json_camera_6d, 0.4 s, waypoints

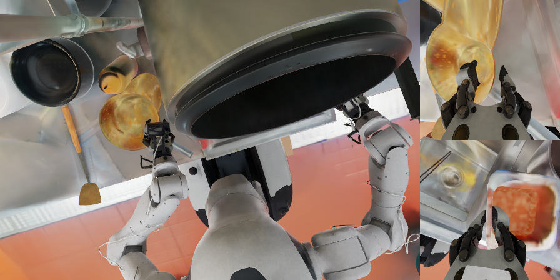R 402 -176 965, -37 -76 53, 70 -60 -38, 13. L -183 -56 1035, -26 -82 51, 95 -11 30, 44. Camera 1059, 1 37 -93
{"right": {"position": [0.402, -0.176, 0.965], "rotation": [-0.615, -0.233, -0.753, 0.698, -0.605, -0.383], "gripper": 0.013}, "left": {"position": [-0.183, -0.056, 1.035], "rotation": [0.186, -0.560, -0.807, 0.948, -0.114, 0.297], "gripper": 0.044}}

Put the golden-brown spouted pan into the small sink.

{"right": {"position": [0.402, -0.176, 0.965], "rotation": [-0.615, -0.233, -0.753, 0.698, -0.605, -0.383], "gripper": 0.000}, "left": {"position": [-0.189, -0.072, 1.045], "rotation": [0.186, -0.560, -0.807, 0.948, -0.115, 0.298], "gripper": 0.000}}
